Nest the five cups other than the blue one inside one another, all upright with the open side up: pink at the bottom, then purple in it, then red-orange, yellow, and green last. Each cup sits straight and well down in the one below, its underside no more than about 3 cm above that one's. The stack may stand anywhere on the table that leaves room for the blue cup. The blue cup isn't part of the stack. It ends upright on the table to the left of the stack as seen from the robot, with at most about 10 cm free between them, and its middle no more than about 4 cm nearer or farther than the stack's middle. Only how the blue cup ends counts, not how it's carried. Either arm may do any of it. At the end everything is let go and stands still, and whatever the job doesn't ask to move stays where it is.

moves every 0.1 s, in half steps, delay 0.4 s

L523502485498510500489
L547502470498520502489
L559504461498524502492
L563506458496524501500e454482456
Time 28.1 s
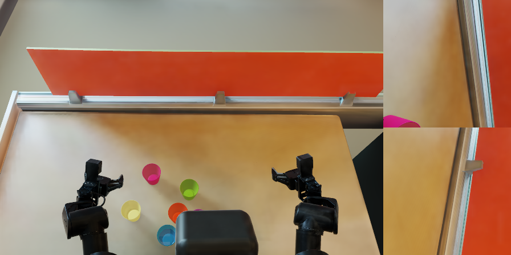C560 R594792377477555580596499528107e584761253 L424800371519561577597499477107e440762250

L563506458496524501500e445480460
L558508455495526505500
L562508456496526503500
L563504458498526502500
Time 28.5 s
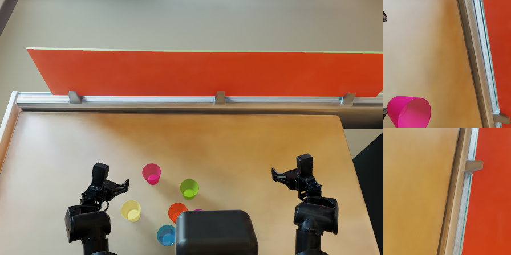C560 R594792377477555580596499528107e584761253 L434800366529561574594499465096e438761245

L561506459496524503500
L563504458496524503500e468484484
L563504458498526502500e469484486
L561506457498526502500
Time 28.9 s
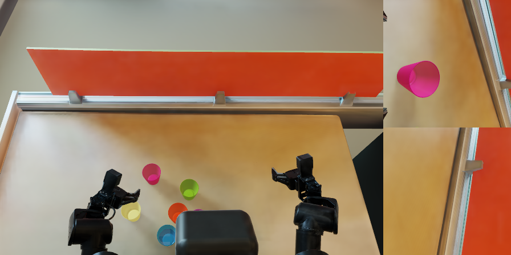C560 R594792377477555580596499528107e584761253 L446801357540563566586500448096e430757239

L562506456496524501500
L563504458496526503500
L563504458498526502500
L563502458498526502500
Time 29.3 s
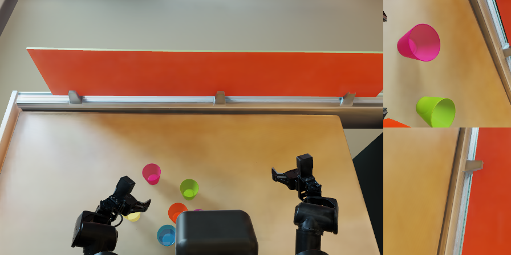C560 R594792377477555580596499528107e584761253 L459801349550565557575500434096e425755236

L563504458496526503500
L563502460498524502500
L563502460498524502500
L565502460498526500500
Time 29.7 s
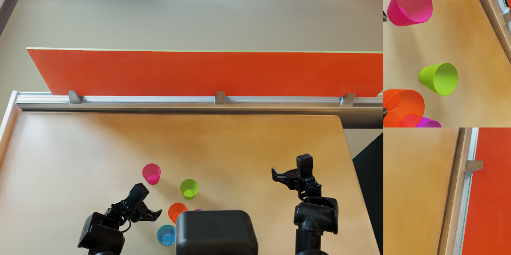C560 R594792377477555580596499528107e584761253 L471802341558567547563500422096e422753235

L558500466500524502500
L547500472500520502500
L540498475500516500500
L522498487500508500500
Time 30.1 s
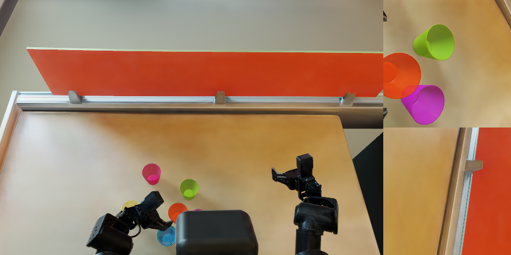C560 R594792377477555580596499528107e584761253 L484803333564569534548499412096e420752236

L518498490500508502500
L518500490500508502500
L520498488500508500500
L516500490500508500500
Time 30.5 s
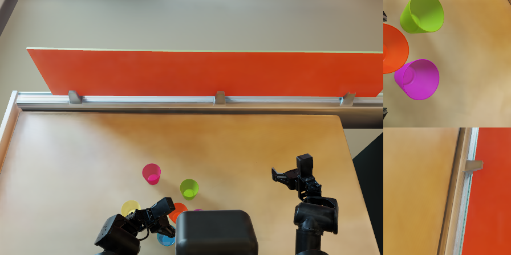C560 R594792377477555580596499528107e584761253 L492803327567569526537499407096e419752239

L513498493500506500500
L513500493500506502500
L512500491500506502500
L512498491
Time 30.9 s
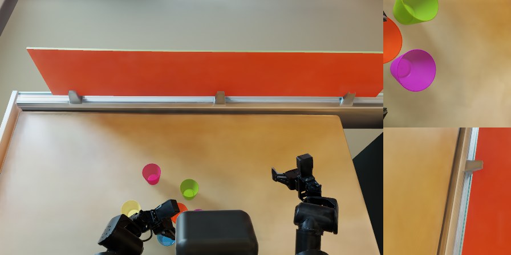C560 R594792377477555580596499528107e584761253 L496804325568570523532499405096e419753240

L507500496
hold
hold
hold
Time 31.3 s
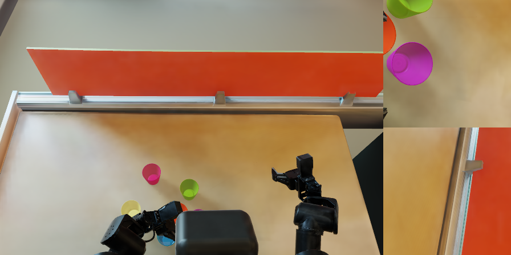C560 R594792377477555580596499528107e584761253 L498804323568570520529500404096e419753241

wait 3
L516486507500502500500
L530474514
L538496517
L536528515
L533546510
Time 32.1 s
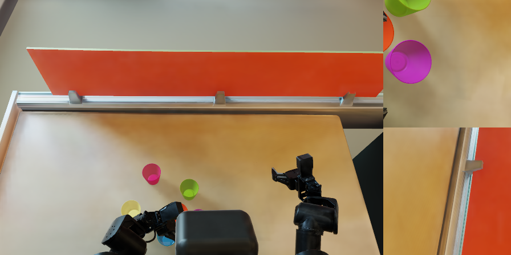C560 R594792377477555580596499528107e584761253 L499804323568571520528499404096e419753242

L535546511
L537542511
L537536509
L528524506
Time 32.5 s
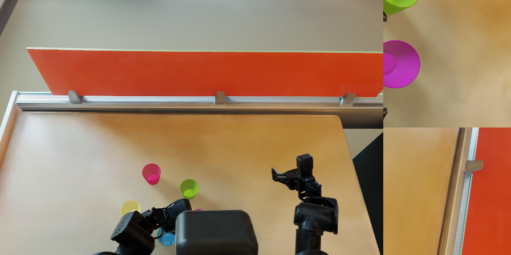C560 R594792377477555580596499528107e584761253 L506806326568570519528500404096e424756246

L519516504
L509508504500502500464
L504502501500502500464
L502484500500500500474
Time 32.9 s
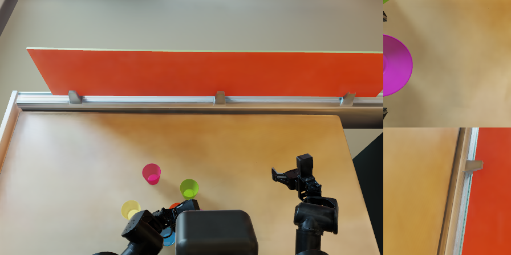C560 R594792377477555580596499528107e584761253 L513814328568571519528500404096e429759249

L502468500500500500484
L502436500502502498484
L500416500502502498484
L497404507502498500490
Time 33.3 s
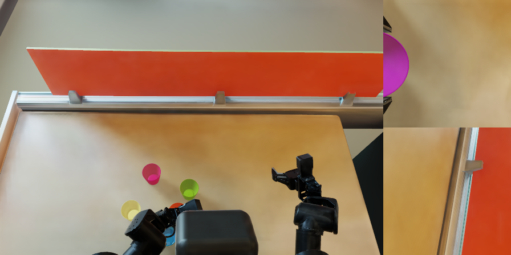C560 R594792377477555580596499528107e584761253 L514815328568571519527500404077e431759251

L494400509
L489398517502496500490
L481402524504492499490
L476416532504490499490
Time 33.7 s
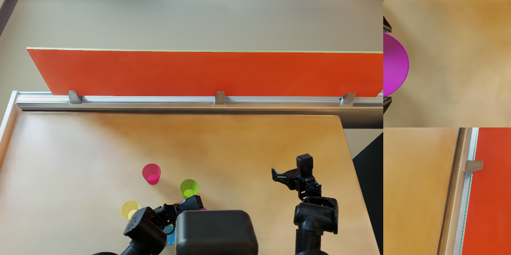C560 R594792377477555580596499528107e584761253 L514802328568571519528499404077e430759252

L470432535502490500490
L481460524502494500490
L492484512
hold
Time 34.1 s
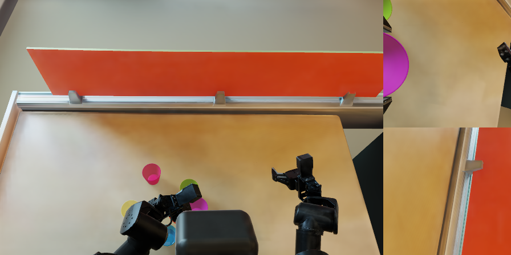C560 R594792377477555580596499528107e584761253 L511783332567571522532499405077e429759258

hold
L479504517500492500490
L459508537502484500490
L450512547500480500490
